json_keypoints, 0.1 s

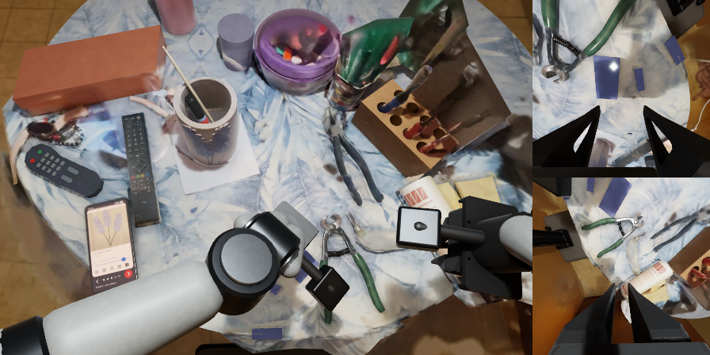R 368 -187 176, 5 11 -99, 98 -21 3, 19. L 391 28 72, 0 0 -100, -72 69 0, 66. Camera 308 68 638, 34 -6 -94, -3 -100 5
{"right": {"points": [361.9, -200.3, 295.0, 348.9, -183.1, 175.4, 386.9, -191.4, 176.4]}, "left": {"points": [390.9, 27.2, 192.0, 359.6, 57.3, 72.2, 421.7, -2.2, 71.9]}}

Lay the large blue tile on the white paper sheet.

{"right": {"points": [354.2, -206.9, 295.5, 338.4, -195.9, 175.3, 377.7, -204.1, 176.1]}, "left": {"points": [393.8, 12.3, 184.9, 363.4, 43.6, 65.1, 423.7, -18.4, 64.8]}}
